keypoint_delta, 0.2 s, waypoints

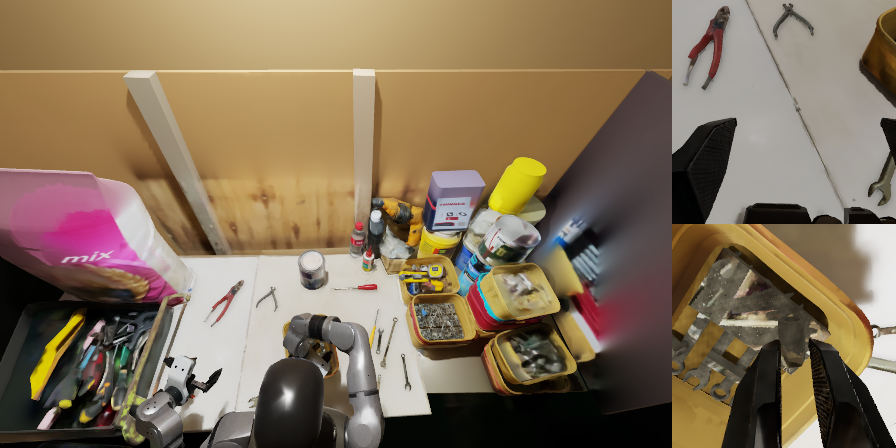R -67 941 241, 12 99 -10, -61 0 -79, 14. L -345 864 221, 30 59 75, 94 -4 -34, 82. Camera 1051, 2 75 66, 100 -2 0

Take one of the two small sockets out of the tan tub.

R499497499490500489506500511 L500500500500500500500500500
